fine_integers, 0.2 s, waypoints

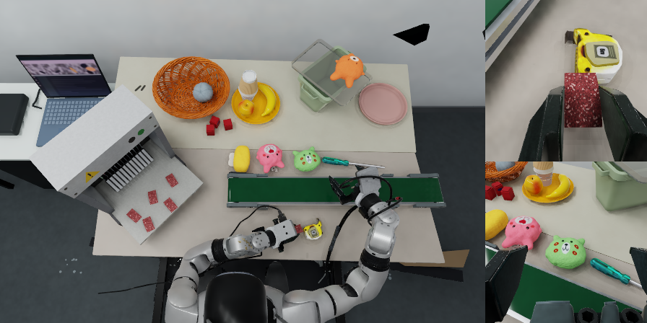R 351 -292 226, 84 34 -43, 38 -93 -1, 82. L 218 -172 48, 29 -81 -51, -94 -35 1, 25. Camera 79 -5 1034, 36 0 -93, 0 -100 0
35085,-29242,22562,-24461,-4747,-15428,8180,21755,-17201,4782,19110,-13267,10796,2532

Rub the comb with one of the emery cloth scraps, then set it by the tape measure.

35097,-29249,22600,-24406,-4634,-15383,8180,21800,-17309,4905,19053,-13247,10813,0
